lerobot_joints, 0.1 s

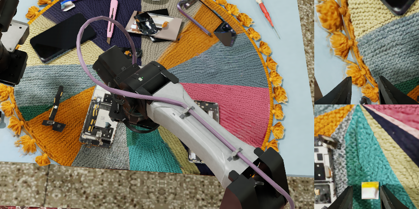R joints 38 111 98 -70 11 53, 336 -92 22, 22 -8 -97, -27 -96 1, 29. L joints -18 117 117 -79 -1 -1, 411 179 63, 18 -5 -98, -28 -96 -1, 29. Camera -1 -1 861, 39 -15 -91, -6 -99 14
{"right_j1.pos": 37.6, "right_j2.pos": 111.1, "right_j3.pos": 98.2, "right_j4.pos": -69.5, "right_j5.pos": 11.5, "right_j6.pos": 52.7, "right_grip.pos": 33, "left_j1.pos": -18.2, "left_j2.pos": 117.4, "left_j3.pos": 117.1, "left_j4.pos": -79.0, "left_j5.pos": -0.7, "left_j6.pos": -1.4, "left_grip.pos": 32}

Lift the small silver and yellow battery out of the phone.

{"right_j1.pos": 40.5, "right_j2.pos": 110.0, "right_j3.pos": 102.9, "right_j4.pos": -72.3, "right_j5.pos": 15.7, "right_j6.pos": 56.7, "right_grip.pos": 64, "left_j1.pos": -18.2, "left_j2.pos": 117.4, "left_j3.pos": 117.1, "left_j4.pos": -79.0, "left_j5.pos": -0.7, "left_j6.pos": -1.4, "left_grip.pos": 32}
